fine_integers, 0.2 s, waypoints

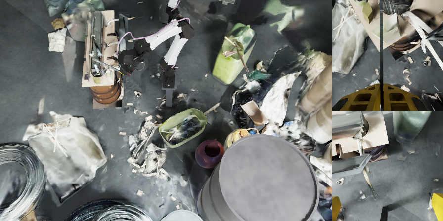R 279 -275 718, 50 0 -87, -1 -100 -1, 94. L 260 324 552, 58 -6 -81, -38 -90 -20, 3. Camera -50 1163 1759, 3 -45 -89, -100 -7 0
27874,-27452,71814,-30289,267,-8058,9440,25980,32408,55208,-28454,6624,-9323,290

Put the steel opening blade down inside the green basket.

27870,-27437,71829,-30284,269,-8063,9440,21629,37106,55208,-30143,5419,-9803,0
